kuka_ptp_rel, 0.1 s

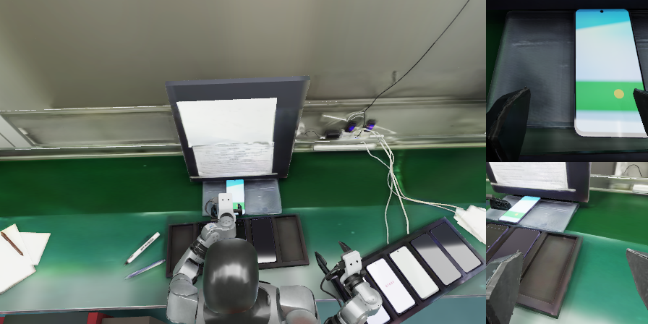R joints 16 -15 -70 -39 24 47 80, 168 -276 171, 88 39 -26, 39 -92 -7, 80. L joints -43 18 -29 -2 -66 45 67, 376 52 58, 80 4 -60, 4 -100 -2, 79. Camera -113 -19 1086, 56 1 -83, -1 -100 -2

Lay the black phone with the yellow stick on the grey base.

L: PTP_REL {A1 1.18, A2 0.74, A3 0.51, A4 -2.15, A5 -1.17, A6 0.83, A7 1.01}
L: GRIP(79.8)
